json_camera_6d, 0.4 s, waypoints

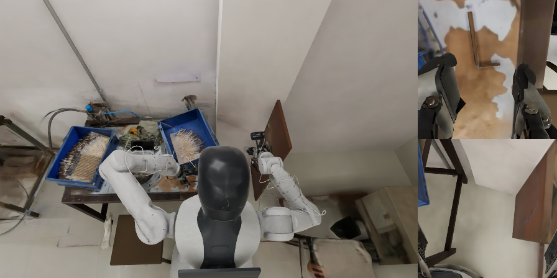R 267 41 1272, -12 -36 92, 99 -13 8, 120. L -128 255 1368, 41 47 78, 4 85 -53, 49. Camera 1395, 1 -52 -85
{"right": {"position": [0.267, 0.041, 1.272], "rotation": [-0.088, -0.924, -0.373, 0.989, -0.126, 0.081], "gripper": 0.120}, "left": {"position": [-0.128, 0.255, 1.368], "rotation": [0.912, -0.248, -0.326, 0.042, 0.848, -0.529], "gripper": 0.049}}

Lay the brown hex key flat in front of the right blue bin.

{"right": {"position": [0.267, 0.041, 1.272], "rotation": [-0.088, -0.924, -0.373, 0.989, -0.126, 0.081], "gripper": 0.120}, "left": {"position": [-0.122, 0.247, 1.360], "rotation": [0.905, -0.250, -0.344, 0.038, 0.853, -0.520], "gripper": 0.050}}
